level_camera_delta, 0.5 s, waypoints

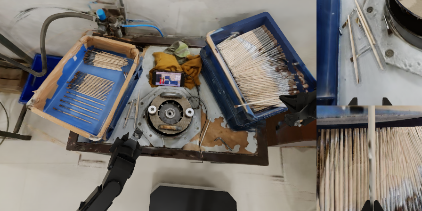R 413 578 202, -40 72 57, -24 -68 69, 3. L -105 755 100, 4 72 69, 85 33 -41, 19. Base. Camera 886, 1 96 29, 100 -1 0

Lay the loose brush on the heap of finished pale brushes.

R553503571502508495497 L467550552501482500501 B500500500
